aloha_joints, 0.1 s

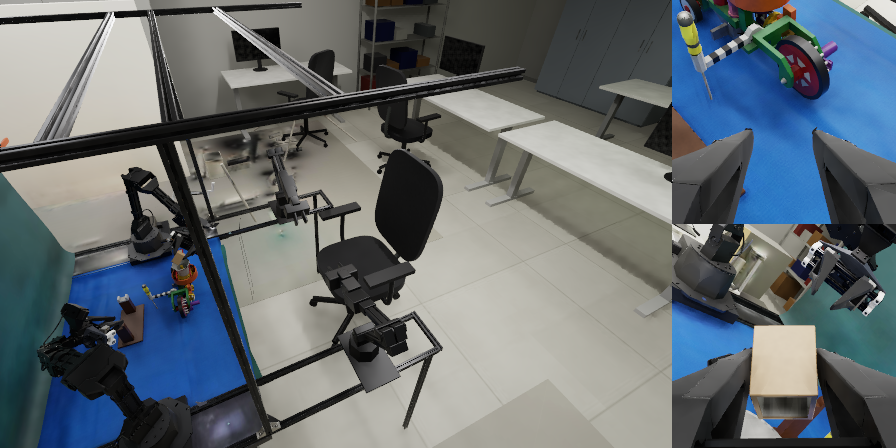R joints 56 12 42 -104 88 107, -167 -113 226, 38 92 12, 71 -37 60, 31. L joints 42 -12 39 -67 69 114, 54 136 231, -63 -63 -45, -71 70 0, 31. Camera -346 1033 1182, -32 -70 -63, -91 42 0
[0.737, -0.206, 0.680, -1.167, 1.204, 1.984, 0.47, 0.984, 0.208, 0.740, -1.810, 1.529, 1.872, 0.48]

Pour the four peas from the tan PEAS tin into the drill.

[0.737, -0.206, 0.680, -1.167, 1.204, 1.984, 0.48, 0.984, 0.218, 0.749, -1.812, 1.535, 1.873, 0.00]
